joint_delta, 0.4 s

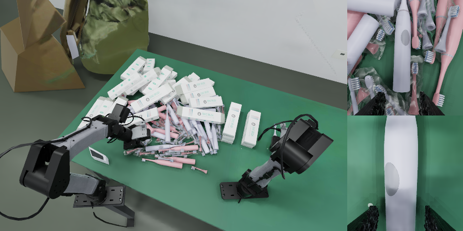R joints -52 91 44 -34 -7 -31, 185 -515 20, 19 -6 -98, -35 -94 -1, 44. L joints -23 79 43 -38 31 58, 212 128 87, 3 -57 -82, -100 -7 1, 33. Camera -173 4 884, 56 -2 -83, -4 -100 0

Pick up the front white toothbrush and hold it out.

R509399618283505509501 L471567449633488467499
